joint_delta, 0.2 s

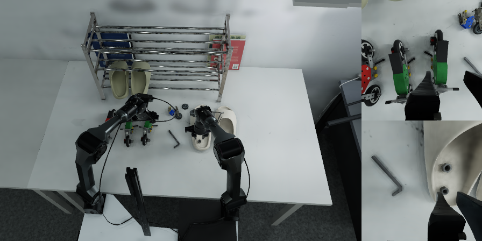R joints 22 106 -73 2 58 19, 324 -157 65, 1 0 -100, 5 -100 0, 28. L joints -30 107 -87 6 60 -25, 375 102 121, 25 -5 -97, -15 -99 2, 61. Camera -349 -123 1351, 51 4 -86, 6 -100 -1

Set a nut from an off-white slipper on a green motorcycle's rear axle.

R502499507501491502499 L500502502501498503499
